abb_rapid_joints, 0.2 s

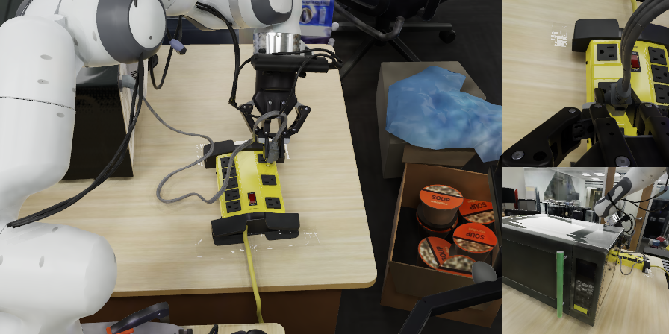R joints -11 50 -28 -81 2 90 -43, 427 -356 93, -67 7 -74, -6 99 14, 24. Camera -523 -258 1087, 68 -4 -74, -6 -100 0
MoveAbsJ [-11.2,50.4,-27.7,-80.6,1.5,90.2,-43.2], vmax, fine, tool0;
g_MoveTo 23.8;

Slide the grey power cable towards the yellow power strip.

MoveAbsJ [-10.1,46.1,-28.5,-87.3,-0.3,93.0,-44.9], vmax, fine, tool0;
g_MoveTo 0.3;
